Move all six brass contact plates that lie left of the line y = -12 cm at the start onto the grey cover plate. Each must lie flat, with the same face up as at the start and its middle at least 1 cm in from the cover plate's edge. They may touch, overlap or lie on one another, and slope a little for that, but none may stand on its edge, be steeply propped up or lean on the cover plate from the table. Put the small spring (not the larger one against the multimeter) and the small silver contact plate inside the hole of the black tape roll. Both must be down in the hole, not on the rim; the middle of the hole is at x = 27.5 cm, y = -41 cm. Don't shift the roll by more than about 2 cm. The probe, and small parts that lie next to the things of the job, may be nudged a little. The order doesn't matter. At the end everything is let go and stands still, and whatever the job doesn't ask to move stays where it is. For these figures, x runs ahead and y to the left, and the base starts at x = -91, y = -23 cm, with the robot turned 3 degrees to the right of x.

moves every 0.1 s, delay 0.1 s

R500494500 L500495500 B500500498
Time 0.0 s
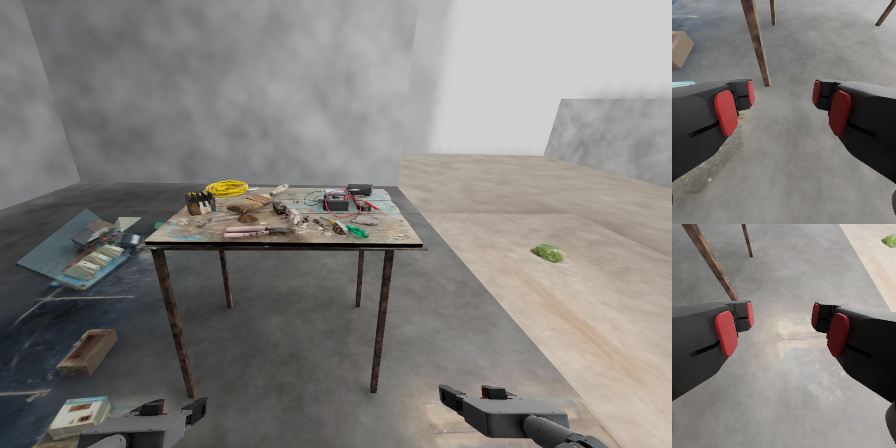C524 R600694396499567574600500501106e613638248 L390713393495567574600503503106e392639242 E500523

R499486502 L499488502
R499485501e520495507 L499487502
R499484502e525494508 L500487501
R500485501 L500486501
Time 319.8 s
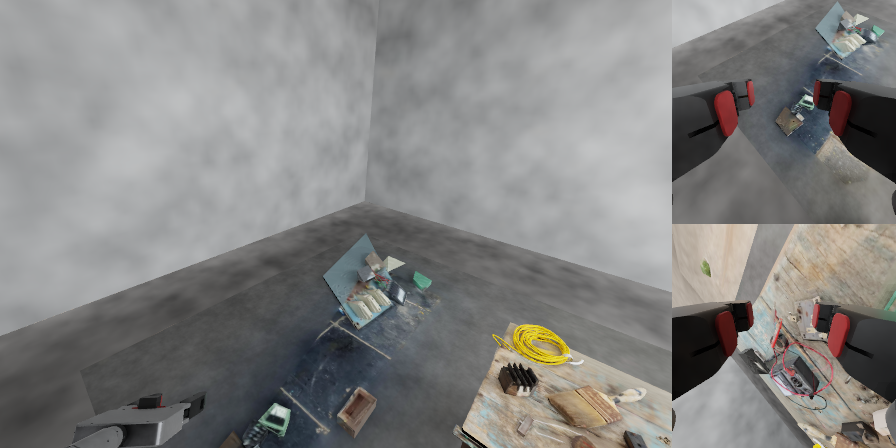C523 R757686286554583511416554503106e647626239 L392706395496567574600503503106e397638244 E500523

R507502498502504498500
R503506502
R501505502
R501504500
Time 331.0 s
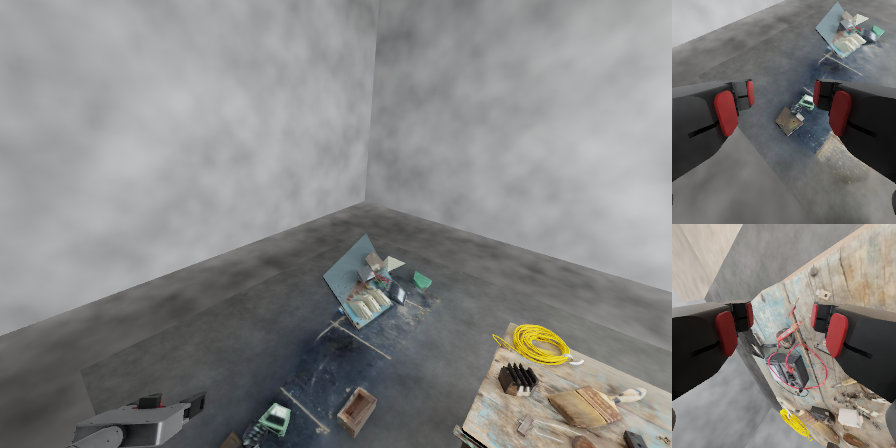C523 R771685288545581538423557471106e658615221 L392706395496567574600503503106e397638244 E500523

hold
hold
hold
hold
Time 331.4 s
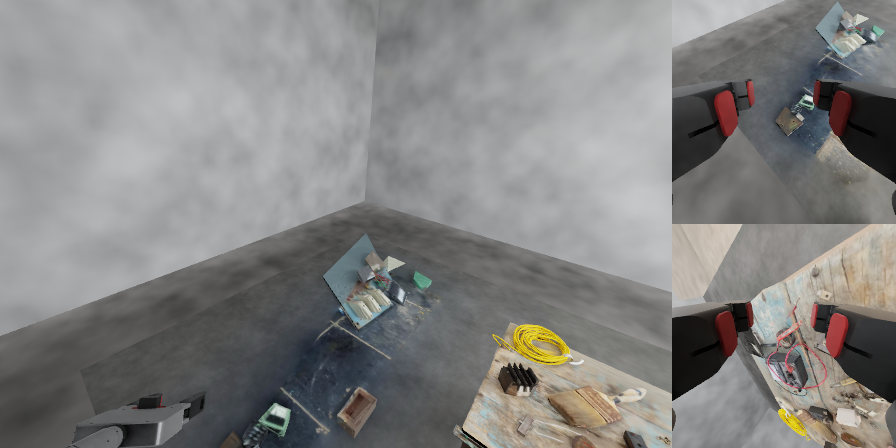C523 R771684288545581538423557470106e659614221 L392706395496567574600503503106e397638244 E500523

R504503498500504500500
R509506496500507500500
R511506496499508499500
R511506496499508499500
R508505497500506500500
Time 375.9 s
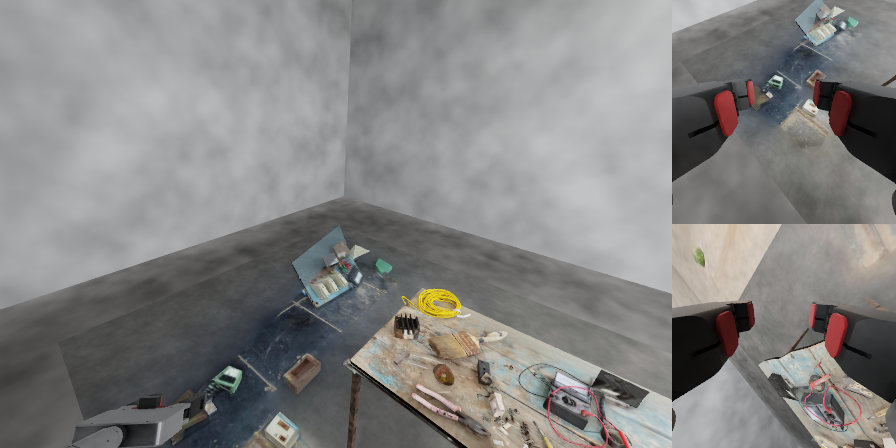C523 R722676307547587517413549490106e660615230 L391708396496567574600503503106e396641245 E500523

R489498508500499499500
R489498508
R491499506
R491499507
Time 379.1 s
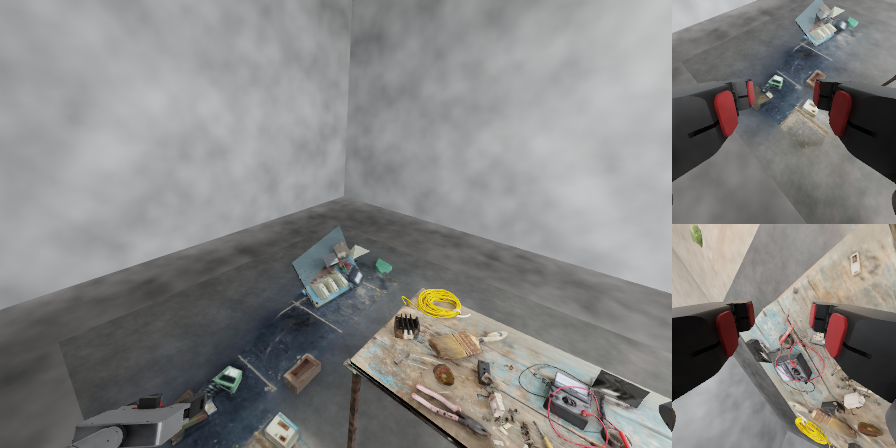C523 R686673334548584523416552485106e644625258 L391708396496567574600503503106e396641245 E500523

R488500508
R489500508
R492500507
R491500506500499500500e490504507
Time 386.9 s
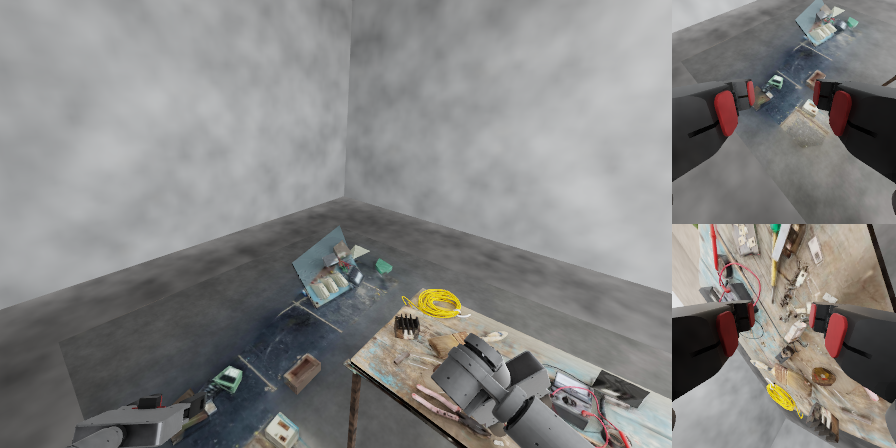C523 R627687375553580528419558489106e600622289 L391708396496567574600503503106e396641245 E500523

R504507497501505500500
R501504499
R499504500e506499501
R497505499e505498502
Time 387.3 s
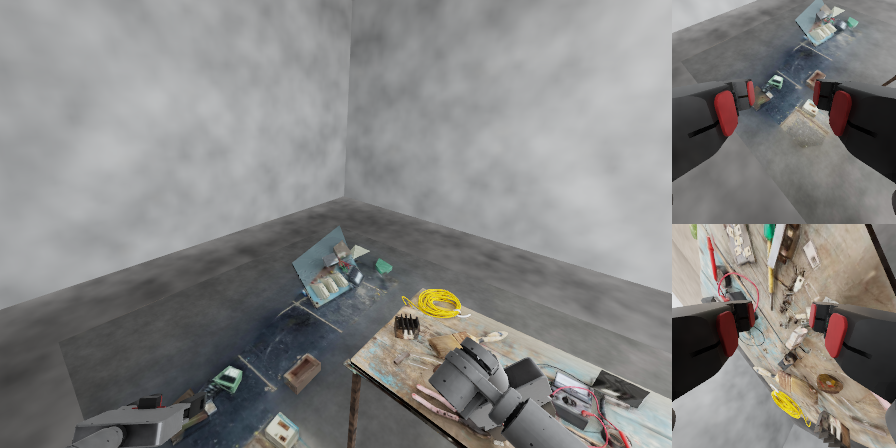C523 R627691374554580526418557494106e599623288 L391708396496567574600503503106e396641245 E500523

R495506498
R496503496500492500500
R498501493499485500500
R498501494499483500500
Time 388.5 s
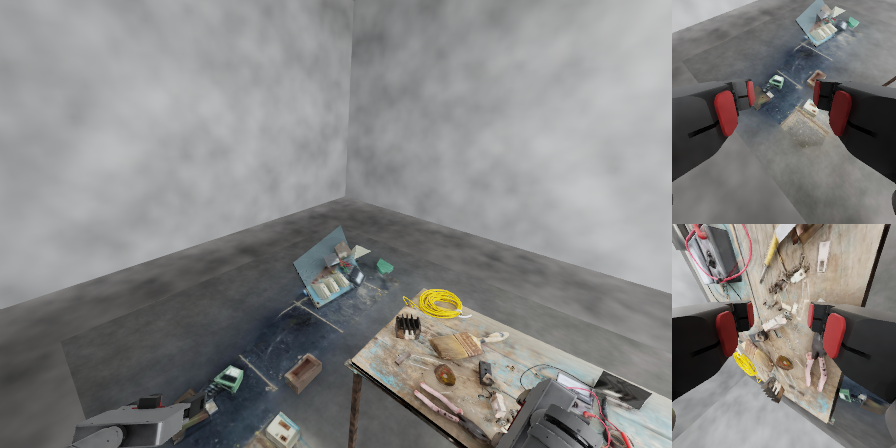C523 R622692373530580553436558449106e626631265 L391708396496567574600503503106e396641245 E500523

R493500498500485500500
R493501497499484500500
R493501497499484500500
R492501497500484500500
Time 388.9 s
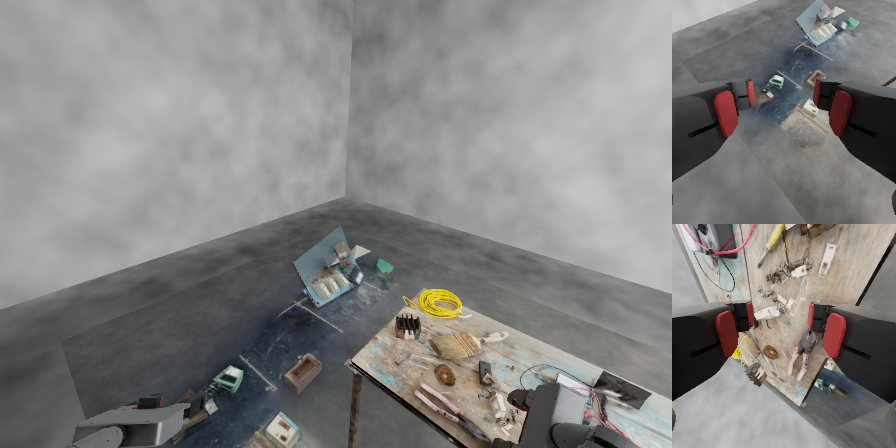C523 R619692372515580558452557434106e637629255 L391708396496567574600503503106e396641245 E500523

R491501497500483500500
R491501495500487500500
R492500493500491500500e506498486
R492500493500493500500e503500488
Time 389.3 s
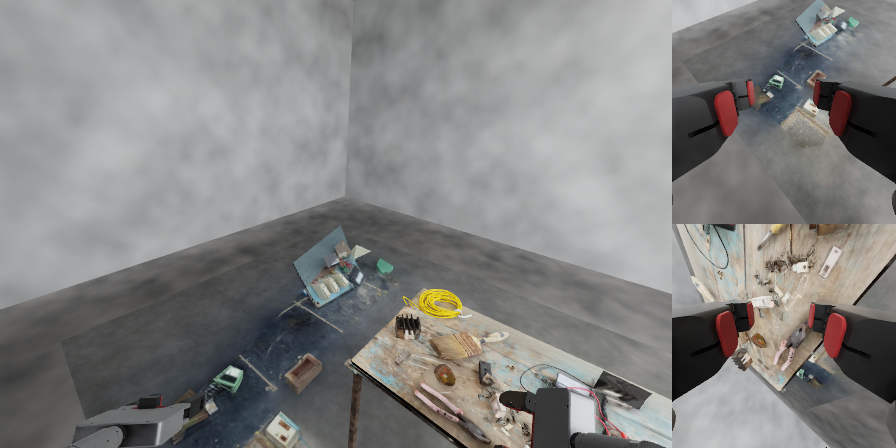C523 R616692370504580560467558425106e646625249 L391708396496567574600503503106e396641245 E500523

R492501494500494500500
R493500495500494500500
R496500496500496500500
R498498498
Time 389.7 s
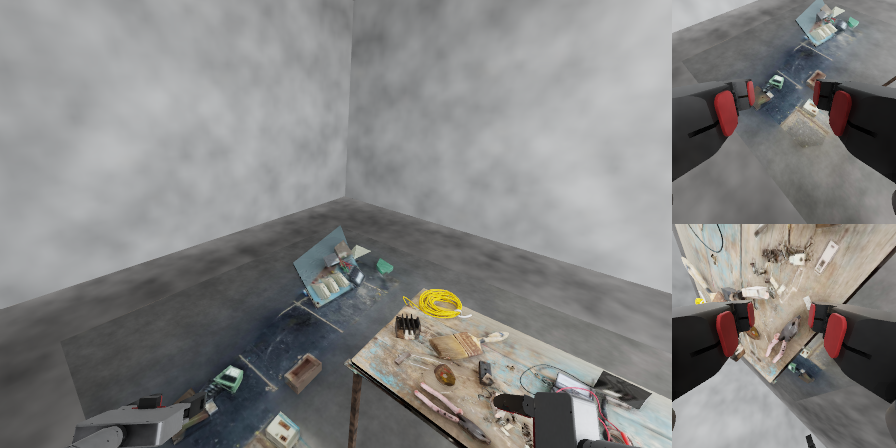C523 R613692369500580560472558423106e647624246 L391708396496567574600503503106e396641245 E500523

R500495499
R500493500
R500492501
R502495502500505500500e485510508
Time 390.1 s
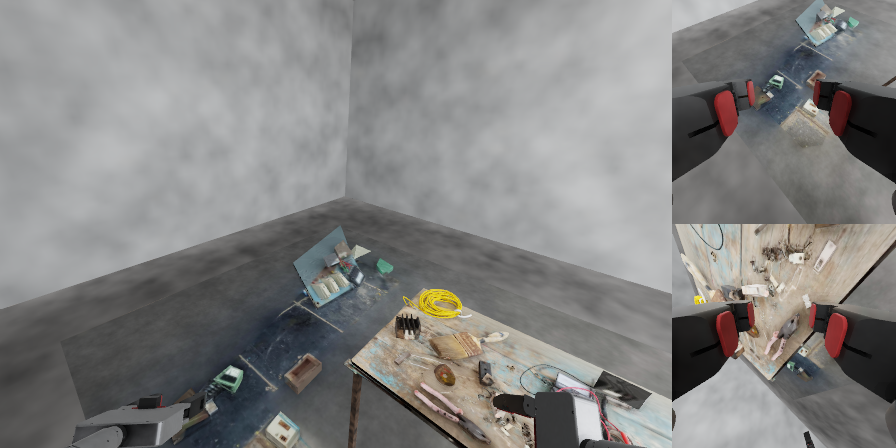C523 R612691368499580560473557423106e647624246 L391708396496567574600503503106e396641245 E500523

R503498503499511500500e474516512
R502499503499512500500
R501499502500511499500
R502499502500511499500
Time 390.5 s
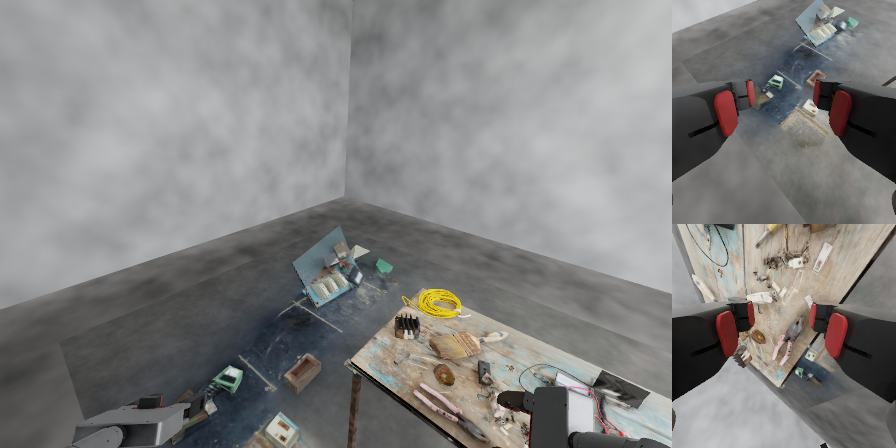C523 R613689369508580559462557427106e639629251 L391708396496567574600503503106e396641245 E500523

R502499503500511499500
R502499503500511499500
R502498503500512500500
R502498503500512500500e470507515
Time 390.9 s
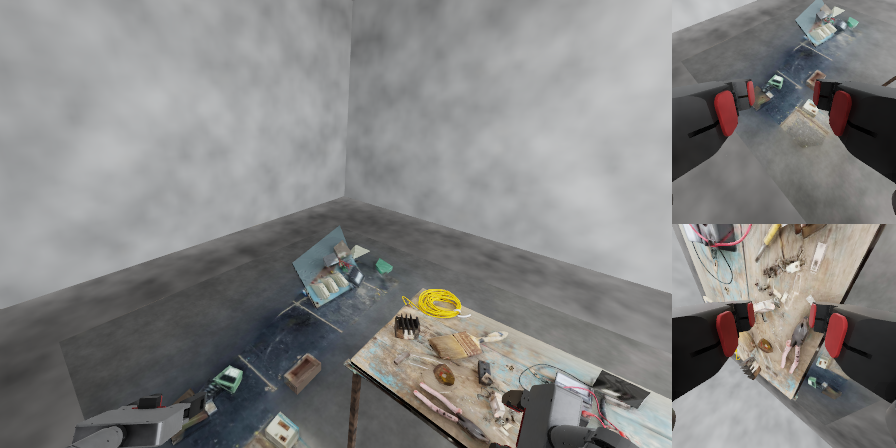C523 R615689370519580556451557435106e630632258 L391708396496567574600503503106e396641245 E500523

R501499502499508499500e475505511
R500499501499506499500
R500499501500503500500
hold
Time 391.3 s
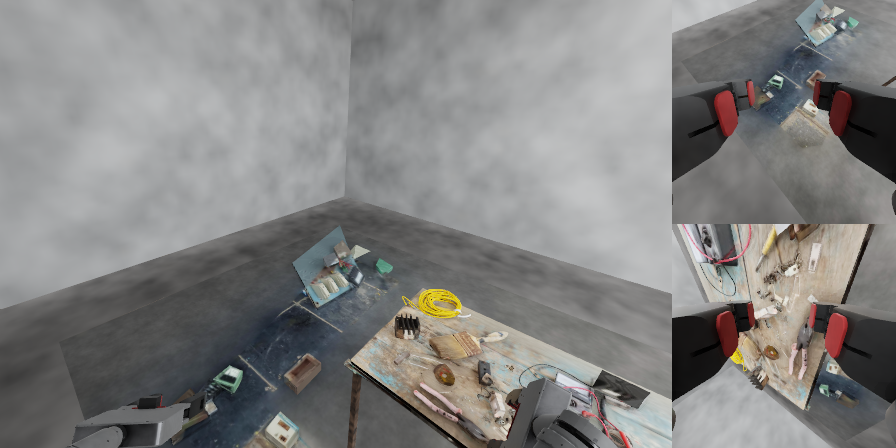C523 R615689370526581553443557441106e621633263 L391708396496567574600503503106e396641245 E500523

hold
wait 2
R506499500501507501500
R512498500502514501500
R513497500503516501500
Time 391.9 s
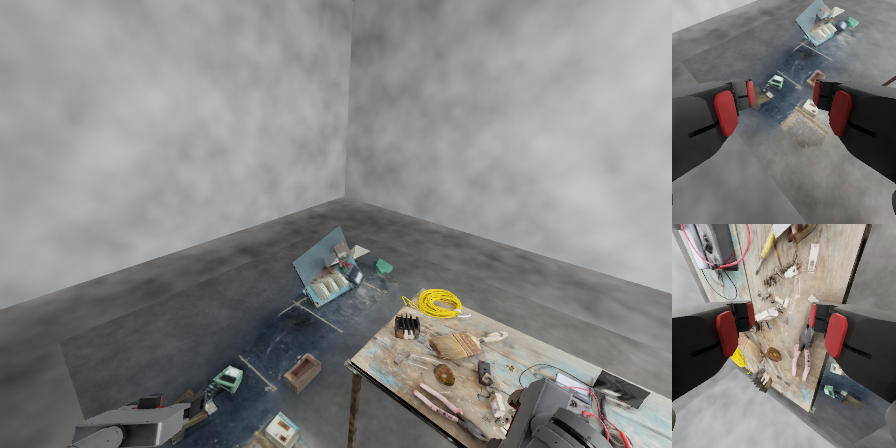C523 R617689370529580552439557445106e619633264 L391708396496567574600503503106e396641245 E500523

R512497500503516502500
R512498500502516502500
R513497500502516501500
R509498500502511501500
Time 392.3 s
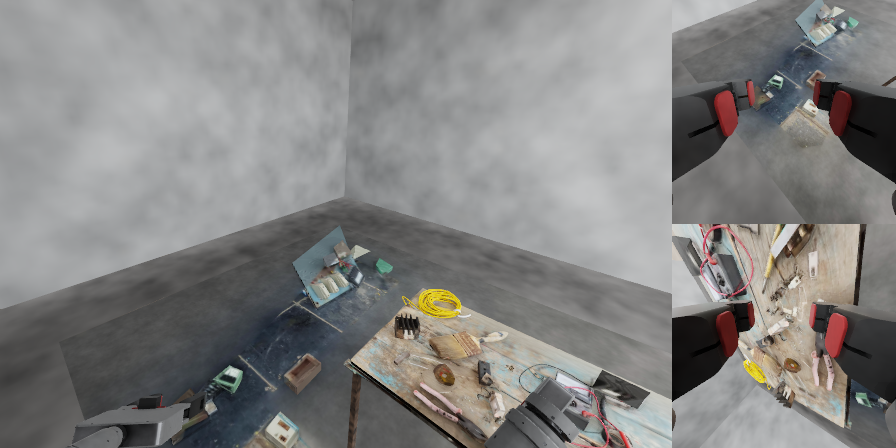C523 R623688370539579547427558464106e612633268 L391708396496567574600503503106e396641245 E500523

R504498501501506501500
R503504502501503500500
R502509503
R501508502
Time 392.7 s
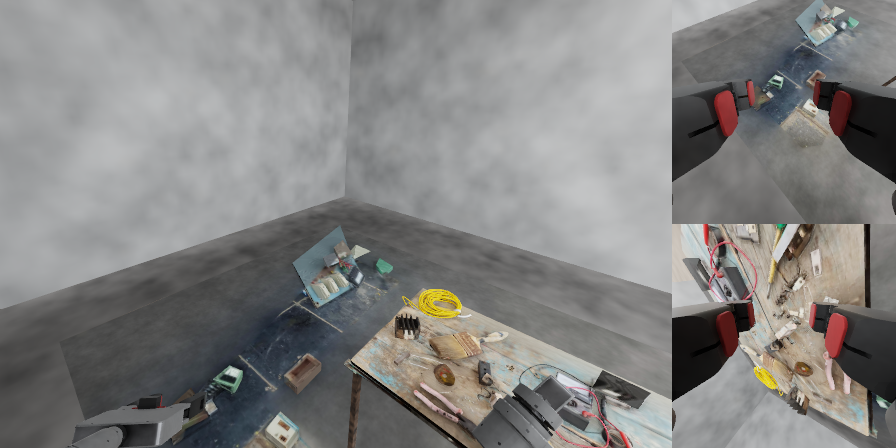C523 R625688371543579545423558472106e609633270 L391708396496567574600503503106e396641245 E500523

R500506501
R497506499
R495506497
R498503492500493500500
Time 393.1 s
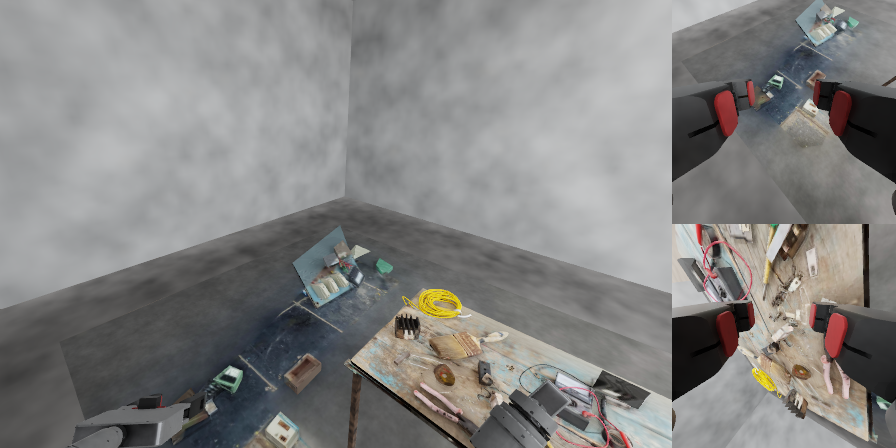C523 R624691371543578545423558472106e610634268 L391708396496567574600503503106e396641245 E500523

R502501487499486500500
R503502489499490500500e515505476
R499501496500489500500e514503479
R494501499500484500500
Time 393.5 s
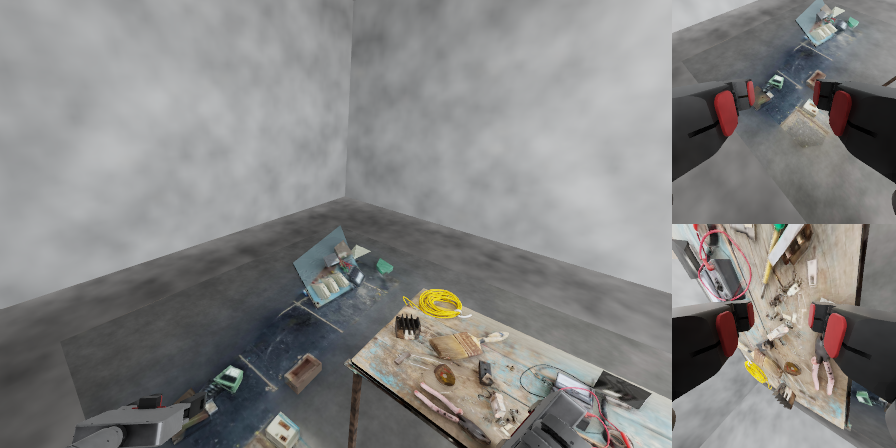C523 R624692368534578552430558458105e618635258 L391708396496567574600503503106e396641245 E500523

R493501498499483500500
R493500498500483500500
R493501498500483500500
R493501498500484500500
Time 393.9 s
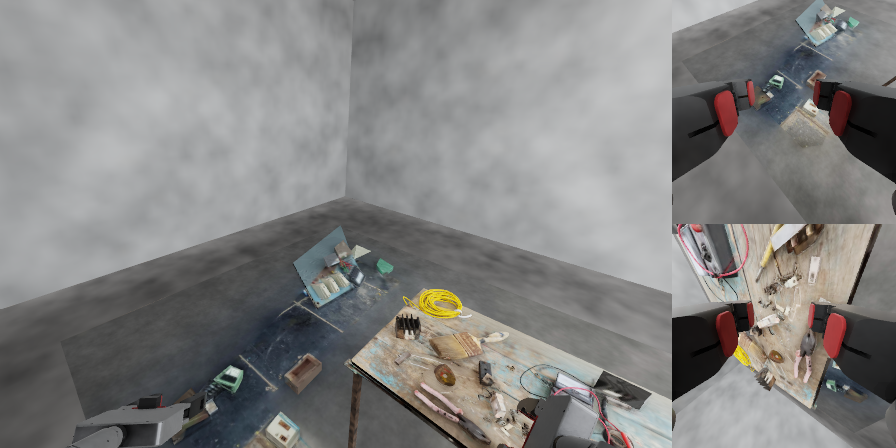C523 R621691368522578558441558444106e628634250 L391708396496567574600503503106e396641245 E500523

R491501498500484500500e521493480
R491501497499484500500e519492482
R494501498499490501500
R496501497500496500500
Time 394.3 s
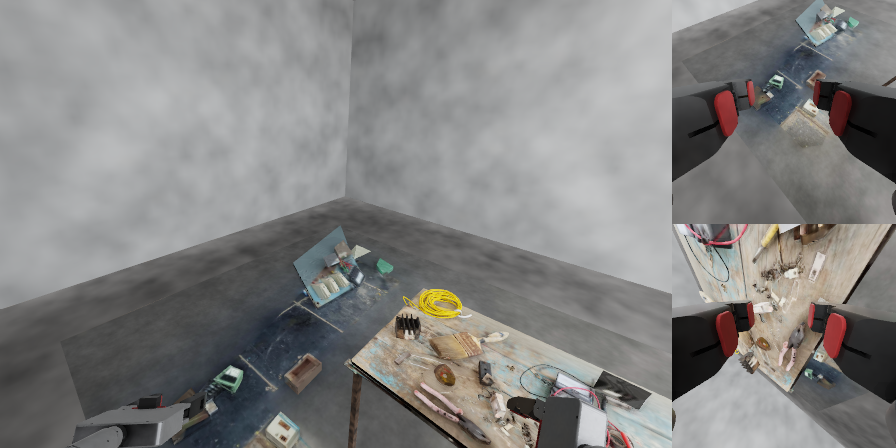C523 R617691367507579561456558431106e637631242 L391708396496567574600503503106e396641245 E500523

R494500495500497500500
R496500496
R499498500
R502495502
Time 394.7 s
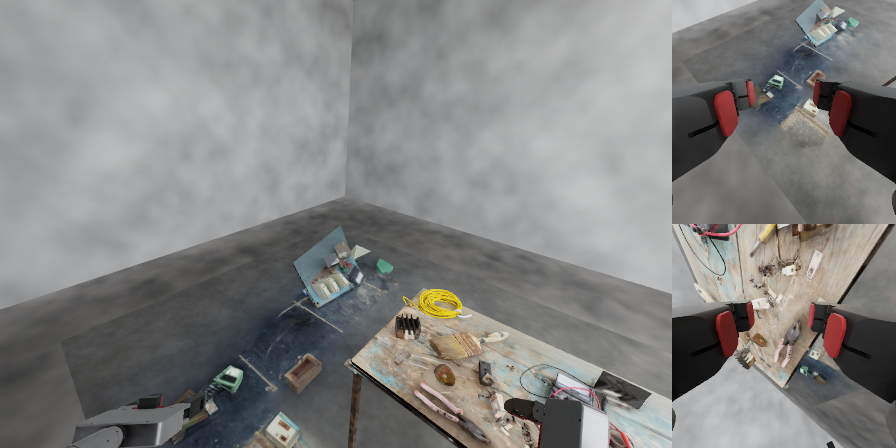C523 R616691366505579561458558430106e639630241 L391708396496567574600503503106e396641245 E500523

R502493502
R502492502
R501495503500503499500e487506508
R501498503499507498500e477510513
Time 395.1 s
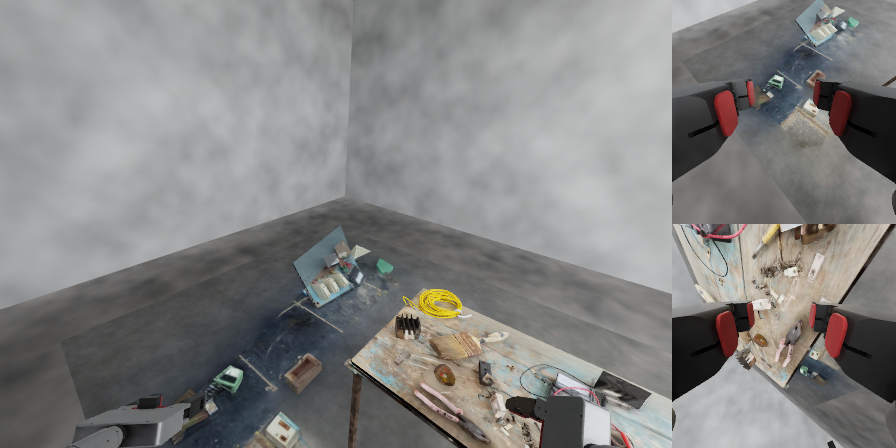C523 R617690366507579561457557430106e638630243 L391708396496567574600503503106e396641245 E500523

R500499503499508499500
R500499504499508499500
R501499503499505499500
R500498502499504499500
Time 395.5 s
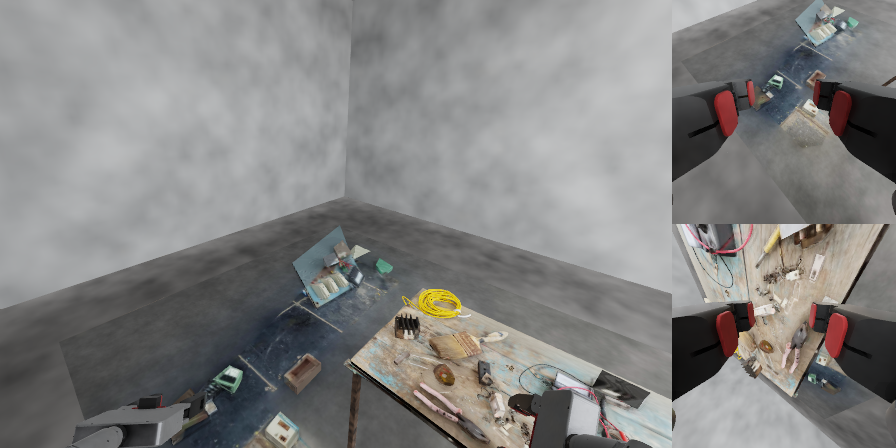C523 R617689368514580558451557434106e630634250 L391708396496567574600503503106e396641245 E500523

R501499503499507498500
R501499504499508498500e475505516
R500498504499508499500e475504516
R500499502500505500500
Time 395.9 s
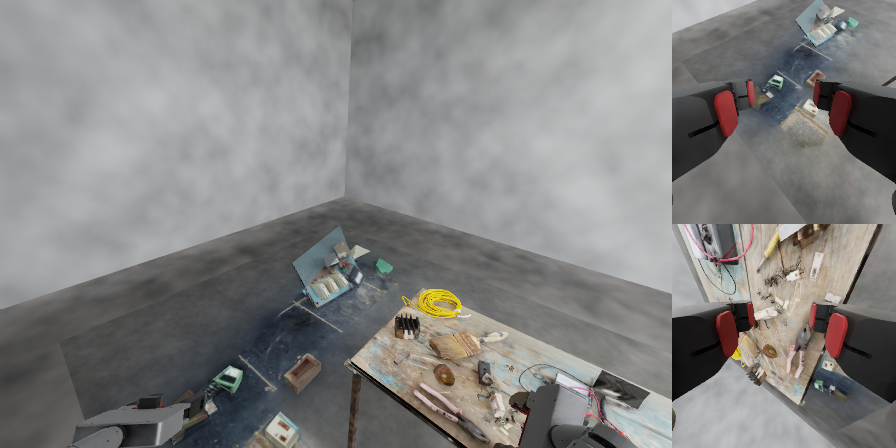C523 R618689369522581555446557438106e623635256 L391708396496567574600503503106e396641245 E500523

R499499502500503499500
R500500501499503499500
hold
hold
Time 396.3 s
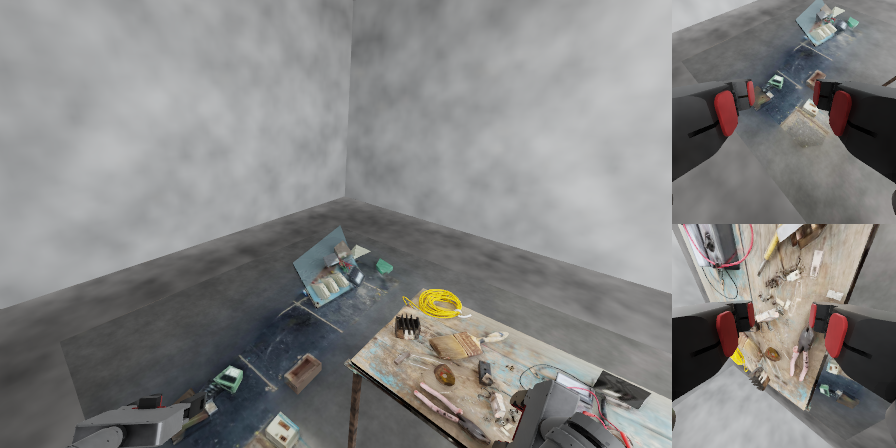C523 R618689369525581553444557440106e618635259 L391708396496567574600503503106e396641245 E500523

hold
hold
R503501497500501500500
R505502493500502500500
R506503492500503500500
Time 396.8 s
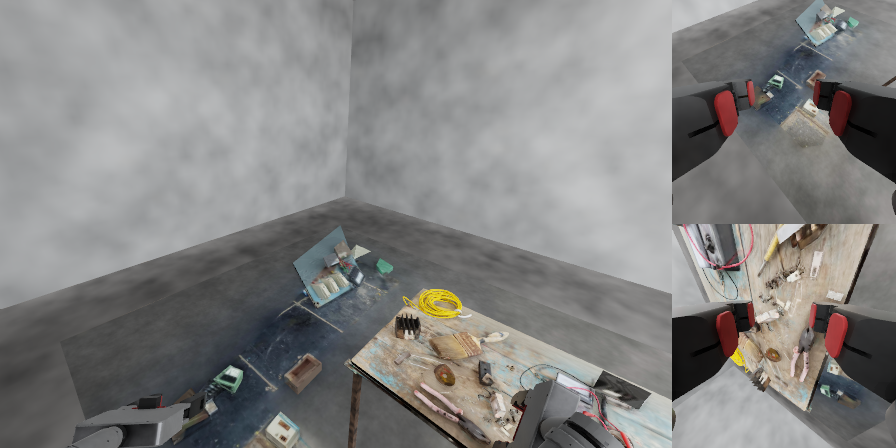C523 R618689369526581553443557441106e618635259 L391708396496567574600503503106e396641245 E500523

R505503493
R503501495
R502503498
R501505500
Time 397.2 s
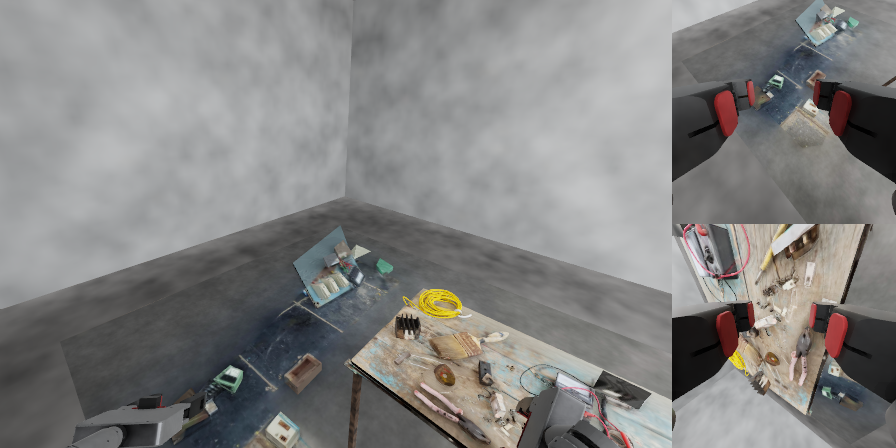C523 R620690366527581552442557442106e619636257 L391708396496567574600503503106e396641245 E500523

R499505499
R498504497
R498503497e494502495
R499502498e494502496
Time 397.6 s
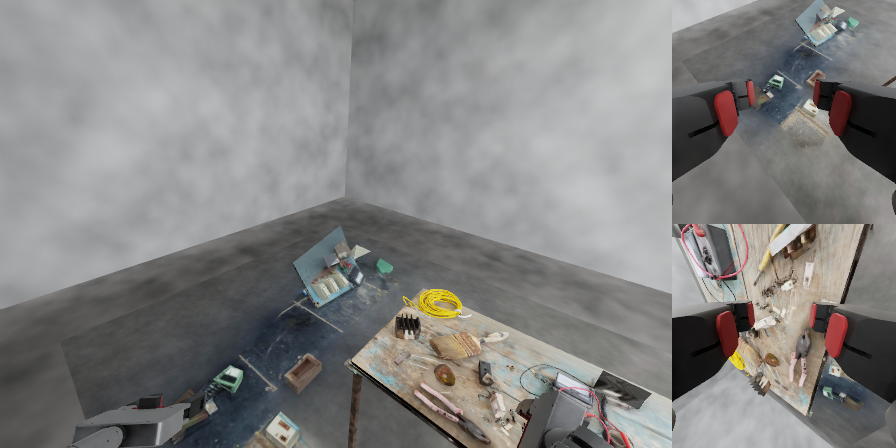C523 R620692366527580553442558443106e619636255 L391708396496567574600503503106e396641245 E500523

R498501498
R497501498500498500500
R496501499500496500500
R496501498500496500500
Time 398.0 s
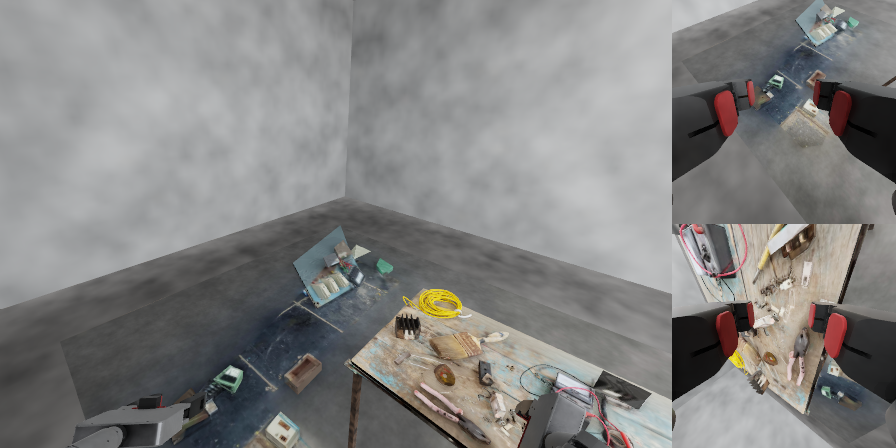C523 R619692365526580554443558441106e618637253 L391708396496567574600503503106e396641245 E500523

R496500498500497500500
R496500498500497500500
R497500498500496500500
R497501498500496500500
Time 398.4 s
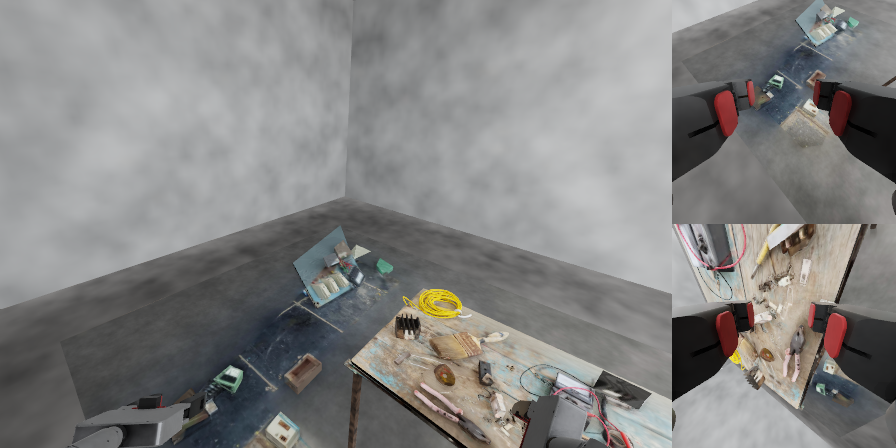C523 R617692365524580555446558439106e620637251 L391708396496567574600503503106e396641245 E500523

R496501498499497500500
R496500499499497500500e498501496
R497500499500497500500e498501494
R499501499
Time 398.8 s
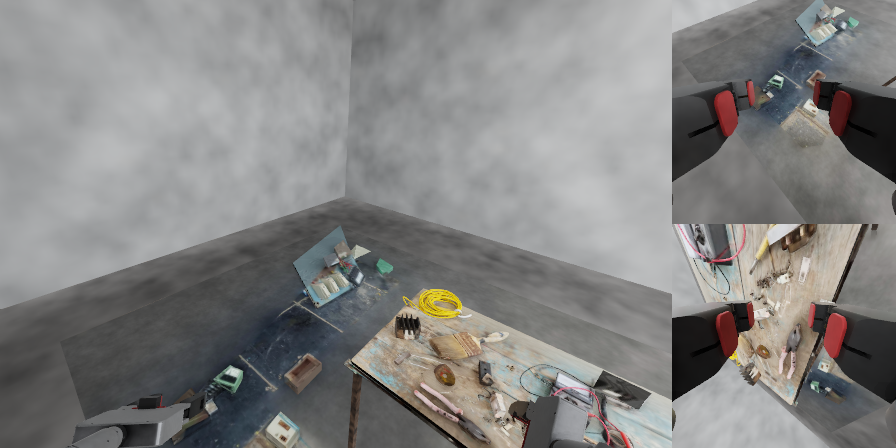C523 R616692364521580556450558436106e621636250 L391708396496567574600503503106e396641245 E500523

hold
hold
hold
R500497500
R500494500
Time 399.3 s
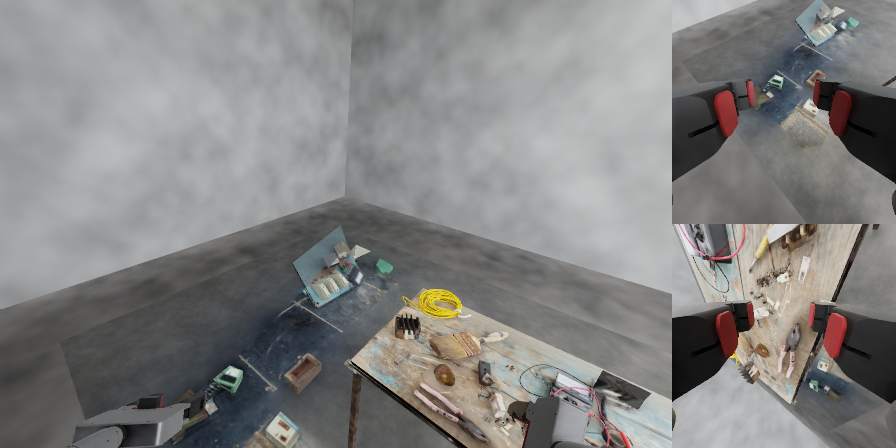C523 R616692364520580556450558435106e621637249 L391708396496567574600503503106e396641245 E500523

R500493500
R500492500
R496494497500502498500
R491497493501505496500
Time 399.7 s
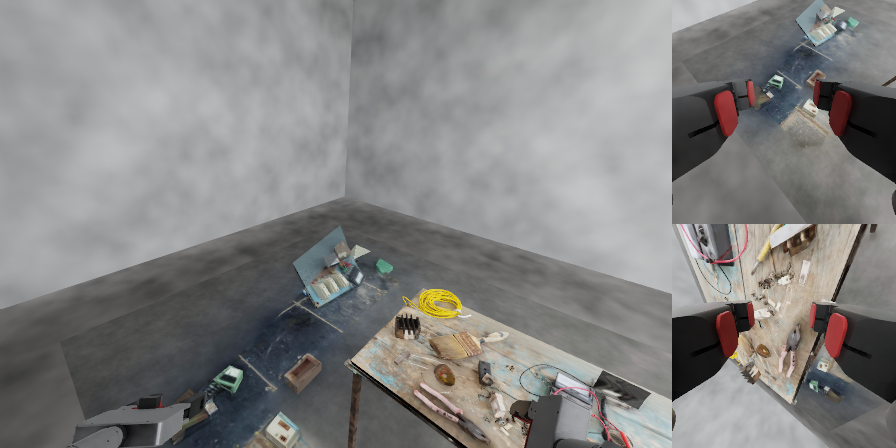C523 R616690363522580555450558435106e619637250 L391708396496567574600503503106e396641245 E500523

R488498492501505496500e472505501
R489497492501505495500e471504502
R488497492500506495500
R493498495500503498500
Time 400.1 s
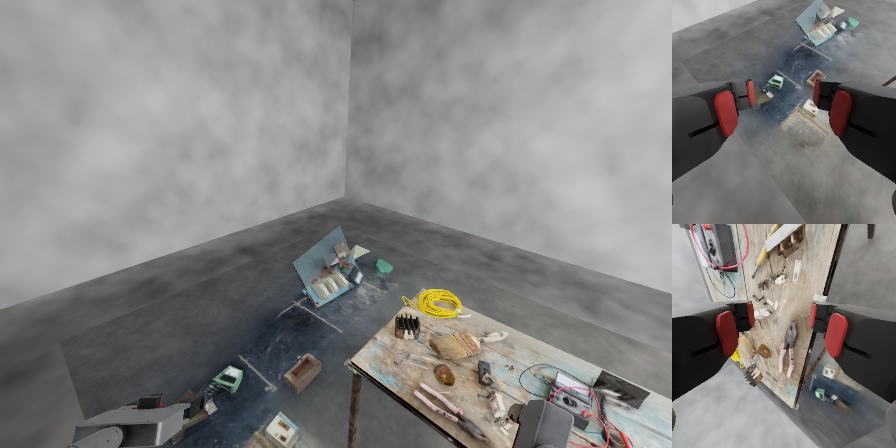C523 R611689360531578554449562440106e610638251 L391708396496567574600503503106e396641245 E500523

R494498496501502498500
R493498495501504496500
R496504495500503497500
R501510496500502498500
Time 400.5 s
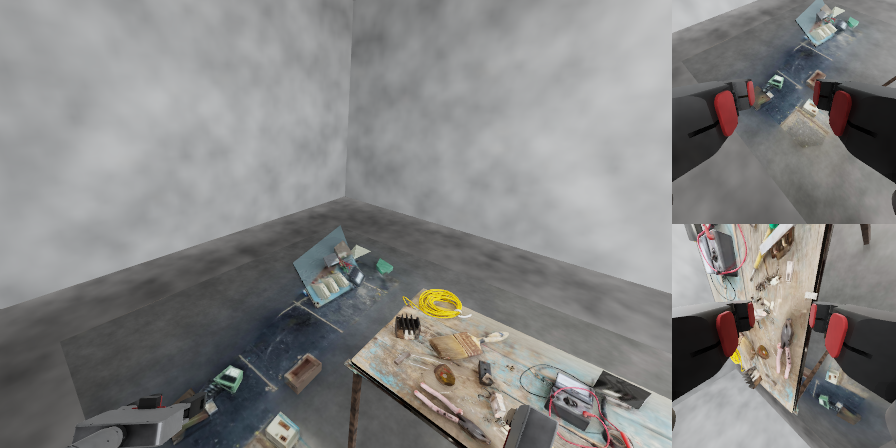C523 R608689357537577553449564443106e604638252 L391708396496567574600503503106e396641245 E500523

R504511497501502497500
R504512496501502497500
R503510497
R503509498501501499500
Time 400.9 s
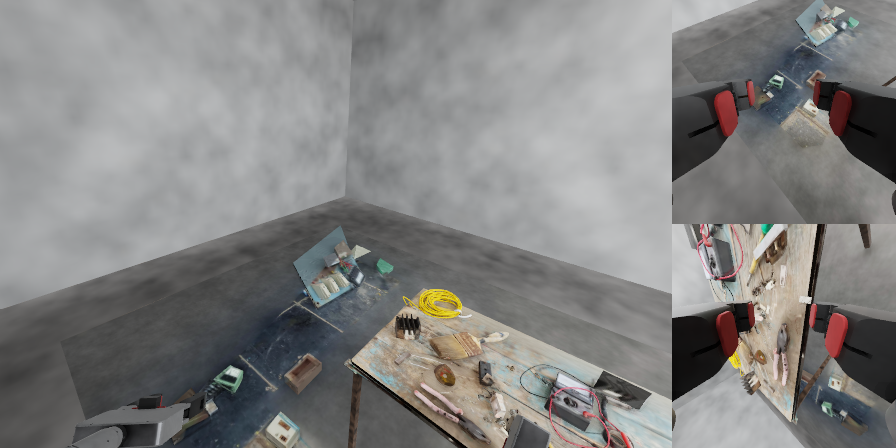C523 R609693356541575553449566445106e603639250 L391708396496567574600503503106e396641245 E500523

R503508498501501498500
R502507498
R502506498500501499500
R502506499
